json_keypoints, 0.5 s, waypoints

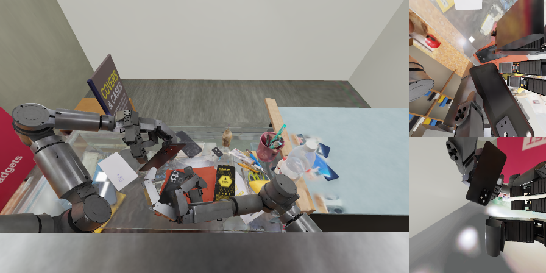R 281 71 215, 89 38 25, 42 -48 -77, 95, tips -59 -42 149, -88 -148 147, -66 -171 144, -6 -90 64. L 341 149 194, -87 -25 -42, 49 -48 -73, 57, tips -57 78 132, -75 157 130, -39 153 127, -11 105 32. Base. Head 0 50. Camera 58 -1 632, 64 0 -77, 0 -100 0
{"right": {"points": [174.8, 24.6, 185.2, 257.2, 98.4, 259.1, 305.8, 43.0, 171.2], "thumb": [-59.3, -41.6, 148.9], "index": [-88.4, -148.4, 147.0], "middle": [-65.8, -170.6, 144.2], "ring": [-5.5, -89.9, 64.1]}, "left": {"points": [445.4, 179.0, 243.6, 359.2, 130.8, 165.4, 321.9, 167.3, 221.6], "thumb": [-56.6, 78.0, 131.9], "index": [-74.9, 157.5, 129.9], "middle": [-38.6, 152.8, 127.0], "ring": [-11.2, 104.8, 32.0]}, "base": [0.0, 0.0, 0.000], "head": [0.000, 0.870]}

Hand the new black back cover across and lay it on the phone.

{"right": {"points": [195.0, 33.0, 189.7, 277.2, 107.1, 263.8, 326.1, 51.2, 174.9], "thumb": [-59.3, -41.8, 148.8], "index": [-88.3, -148.3, 147.0], "middle": [-65.8, -170.5, 144.2], "ring": [-5.5, -89.9, 63.9]}, "left": {"points": [445.3, 179.0, 243.4, 358.5, 131.4, 166.2, 322.4, 166.7, 220.5], "thumb": [-56.3, 77.7, 132.0], "index": [-74.8, 157.3, 129.9], "middle": [-38.6, 152.7, 126.9], "ring": [-11.1, 104.8, 32.2]}, "base": [-0.1, 0.1, 0.000], "head": [0.000, 0.867]}
